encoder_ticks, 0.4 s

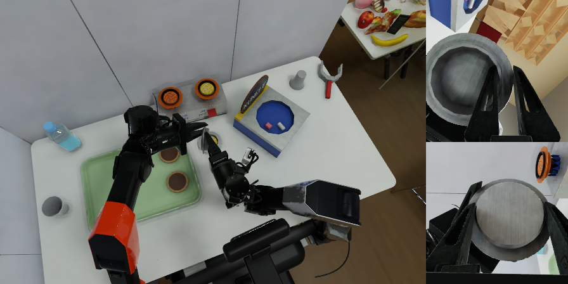R joints 59 111 -53 -59 -54 88, 349 -20 212, 100 7 0, 0 -2 -100, 65. L joints -28 119 -111 20 -52 -92, 380 -16 244, 9 -94 -32, 51 -23 83, 14. Camera 91 58 903, 34 -13 -93, -35 -94 0
2717,3309,1440,1373,1437,3044,65,1726,3398,788,2281,1462,996,14

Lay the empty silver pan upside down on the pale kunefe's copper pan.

2717,3309,1440,1376,1437,3045,25,1725,3399,786,2281,1463,995,30
